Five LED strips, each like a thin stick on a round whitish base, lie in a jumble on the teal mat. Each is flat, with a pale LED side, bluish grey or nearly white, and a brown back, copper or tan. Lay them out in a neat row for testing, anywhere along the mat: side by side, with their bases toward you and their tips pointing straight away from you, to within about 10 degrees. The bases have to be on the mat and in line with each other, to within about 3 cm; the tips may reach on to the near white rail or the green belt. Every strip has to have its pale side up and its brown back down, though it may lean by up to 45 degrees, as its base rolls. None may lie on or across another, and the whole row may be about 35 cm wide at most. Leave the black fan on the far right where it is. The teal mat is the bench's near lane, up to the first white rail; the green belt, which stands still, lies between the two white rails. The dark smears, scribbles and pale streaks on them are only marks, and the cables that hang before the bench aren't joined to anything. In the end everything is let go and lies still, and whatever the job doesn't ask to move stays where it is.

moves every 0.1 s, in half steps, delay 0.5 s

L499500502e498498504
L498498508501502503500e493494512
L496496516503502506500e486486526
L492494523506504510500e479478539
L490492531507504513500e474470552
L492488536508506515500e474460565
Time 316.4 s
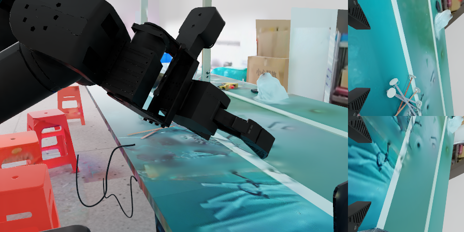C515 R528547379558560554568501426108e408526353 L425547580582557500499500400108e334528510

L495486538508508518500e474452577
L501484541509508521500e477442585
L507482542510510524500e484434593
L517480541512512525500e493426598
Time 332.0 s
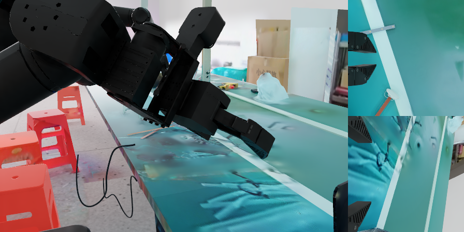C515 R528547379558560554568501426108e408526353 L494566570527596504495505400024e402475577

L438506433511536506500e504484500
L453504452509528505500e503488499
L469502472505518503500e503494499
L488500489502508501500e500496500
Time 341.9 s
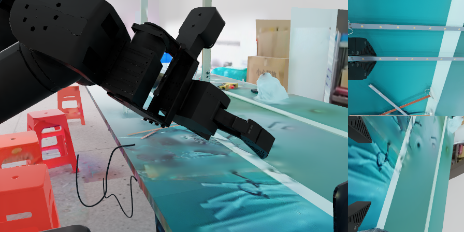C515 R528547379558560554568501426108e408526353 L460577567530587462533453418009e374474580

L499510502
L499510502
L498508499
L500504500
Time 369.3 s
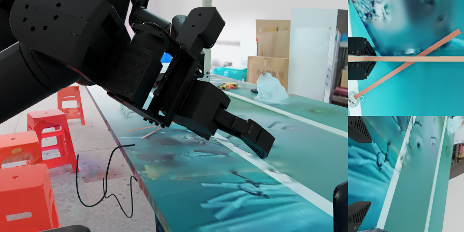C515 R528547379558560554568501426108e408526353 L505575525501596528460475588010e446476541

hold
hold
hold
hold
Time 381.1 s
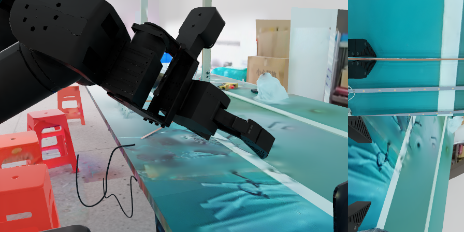C515 R528547379558560554568501426108e408526353 L444580615511599491535488407005e396459578

L501498494532504513496
L504500493532504513496
L504502493532504513497
L499502493532504513496
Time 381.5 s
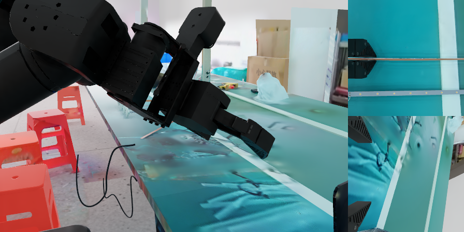C515 R528547379558560554568501426108e408526353 L444580615501598518534517407005e394454578

L499502493532504513497
L499504493532504513497
L499508493522504510497
L498512492512502507497
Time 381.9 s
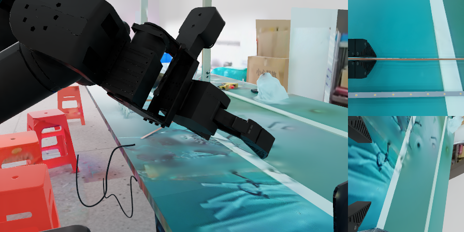C515 R528547379558560554568501426108e408526353 L445579615493591542530542414005e398453577

L499512497512502504497
L502512496510502503497
L498508495
hold
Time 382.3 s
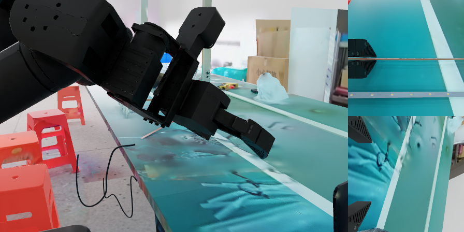C515 R528547379558560554568501426108e408526353 L444579615487579560524561425005e405455575

hold
hold
L502500501500500500517
L500500500500500500517
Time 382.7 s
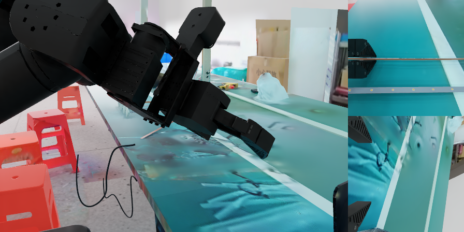C515 R528547379558560554568501426108e408526353 L444581615486574565522567429005e408457574

L500500500500500500514
L500500500500500500505
hold
hold
hold
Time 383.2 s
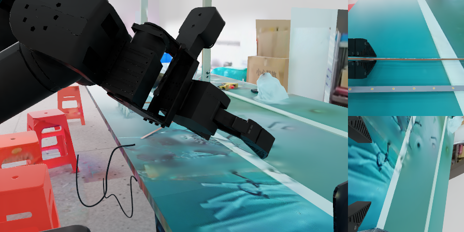C515 R528547379558560554568501426108e408526353 L444581615486574565522567429011e408457574

hold
L501502498488498493500
L499502497474498486500
L496500500467498482500
L494500499467496482500
L495498502468496483500
L495498504471496482500
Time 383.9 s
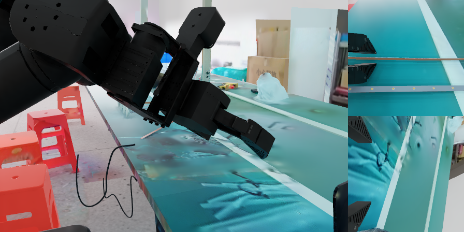C515 R528547379558560554568501426108e408526353 L445581615487577563523564427020e406456575

L495496504471496482500
L495498504469496481500
L497496505469496481500
L494498506468496483500
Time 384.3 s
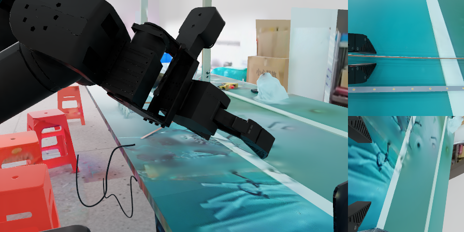C515 R528547379558560554568501426108e408526353 L445582613498591542531540414019e394455578

L494498506468498483500
L492500507470496484500
L493500505470496484500
L493502505470496484500
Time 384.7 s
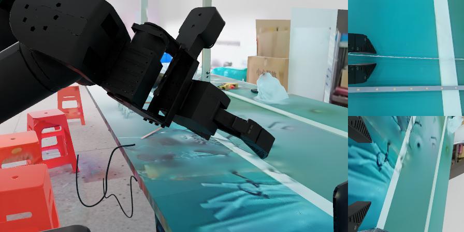C515 R528547379558560554568501426108e408526353 L445581612510598520536515408019e385456579

L494502506471496482500
L493502505470496484500
L491504504470498484500
L492504507470498484500
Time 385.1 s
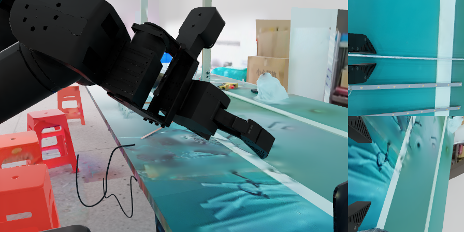C515 R528547379558560554568501426108e408526353 L445581612523597496538488408019e381460580

L490506506470496484500
L488508505471498487500
L486510506483500493500
L487514507
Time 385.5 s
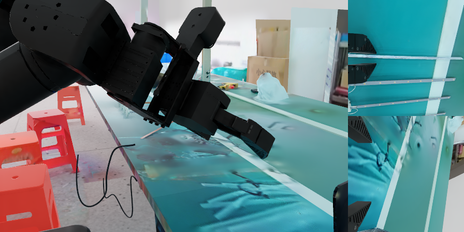C515 R528547379558560554568501426108e408526353 L445580611536590475535462415019e384466580

L496504503
hold
hold
hold
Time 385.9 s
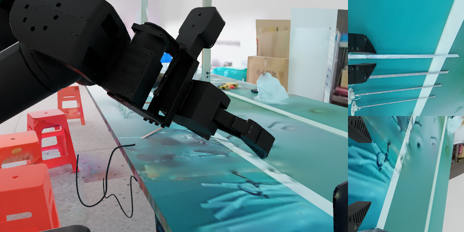C515 R528547379558560554568501426108e408526353 L445579611545579459531443424019e390474580

L500500500500500500481
L500500500500500500481
L500500500500500500487
hold
hold
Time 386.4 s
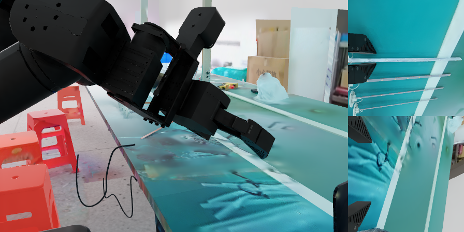C515 R528547379558560554568501426108e408526353 L444580612545579459532443425019e391476579

hold
L500494500509500505497
L499486502519500508496
L505484496526502507500
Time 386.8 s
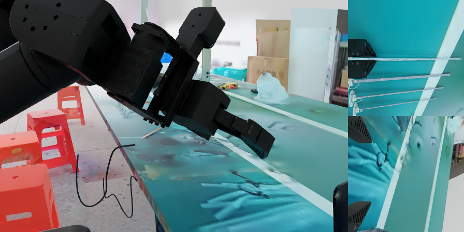C515 R528547379558560554568501426108e408526353 L444580612545579459532442425005e391476579

L508488493530502507500
L510488490529502509500
L510488490529504509500
L509490491531504510499
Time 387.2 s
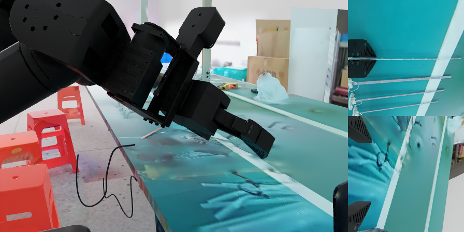C515 R528547379558560554568501426108e408526353 L443580613542584465534450420002e387472580

L506494489531504510499
L504496488531504510499
L503498490531504510499
L502496492530504512499
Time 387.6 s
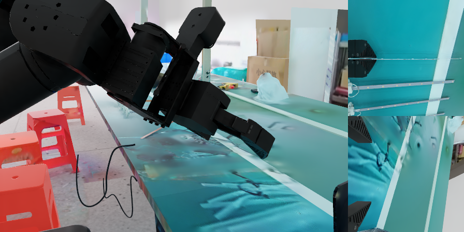C515 R528547379558560554568501426108e408526353 L443579614534593486536473411002e376464580

L500498491532504513499
L500500491532504513499
L499502488530504512499
L500500491532504513499
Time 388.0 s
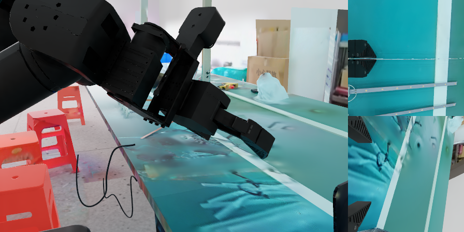C515 R528547379558560554568501426108e408526353 L443579614526596509536499407002e371460579

L501500489532504513499
L502504488520504509499
L501510489512504507499
L500510496512502504499
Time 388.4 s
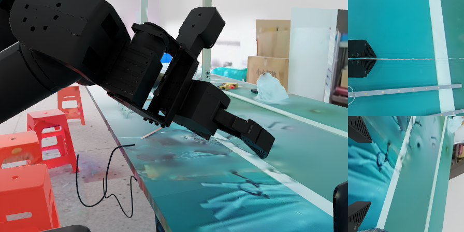C515 R528547379558560554568501426108e408526353 L442578614517593532533525409002e372458579

L501512494510500503499
L500508496
L500504496
hold
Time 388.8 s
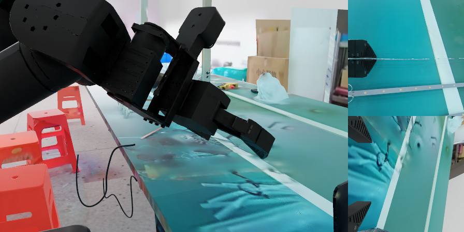C515 R528547379558560554568501426108e408526353 L442579614512587548529543414002e374460580

hold
hold
L499500497500502500519
L500500500500502500519
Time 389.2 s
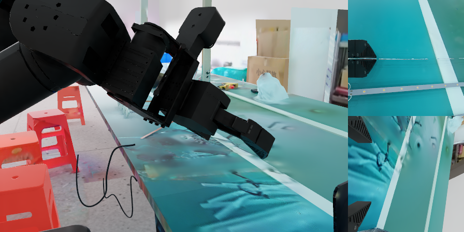C515 R528547379558560554568501426108e408526353 L443580613511585551528547416002e376461580

L500502500500500500516
L498502499499500502507
hold
hold
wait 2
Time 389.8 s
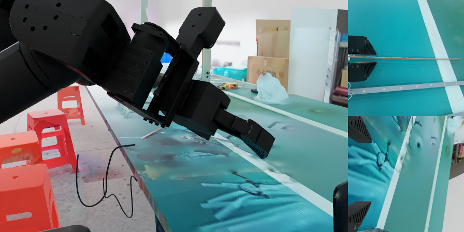C515 R528547379558560554568501426108e408526353 L443580613511585551528547416019e376461580

L502500501485498494500
L502502501472498489500
L499498506466496486500
L497498505466496486500
L498498508468494487500
L496502507468494487500
